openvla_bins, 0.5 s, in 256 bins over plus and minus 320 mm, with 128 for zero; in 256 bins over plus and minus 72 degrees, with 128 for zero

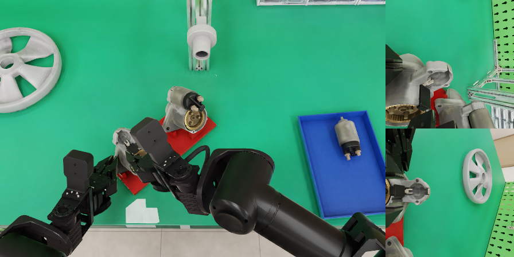R -120 48 804, -56 -27 78, 73 -61 31, 38. L -192 82 866, 22 -51 83, 97 20 -13, 6. Camera 885, -2 -46 -89

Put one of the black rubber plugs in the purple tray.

126 127 131 128 128 128 90 128 128 128 128 128 128 11
